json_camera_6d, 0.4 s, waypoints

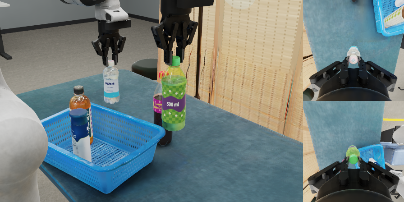R 57 -113 862, -1 92 40, -79 24 -56, 29. L -154 -151 1269, 0 92 40, -79 25 -56, 28. Camera 569, 0 -92 -40
{"right": {"position": [0.057, -0.113, 0.862], "rotation": [0.609, 0.320, -0.725, -0.793, 0.235, -0.562], "gripper": 0.029}, "left": {"position": [-0.154, -0.151, 1.269], "rotation": [0.608, 0.319, -0.727, -0.794, 0.246, -0.556], "gripper": 0.028}}

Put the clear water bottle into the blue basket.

{"right": {"position": [-0.024, -0.110, 0.832], "rotation": [0.590, 0.321, -0.741, -0.807, 0.227, -0.545], "gripper": 0.000}, "left": {"position": [-0.157, -0.158, 1.263], "rotation": [0.608, 0.311, -0.731, -0.794, 0.238, -0.559], "gripper": 0.000}}
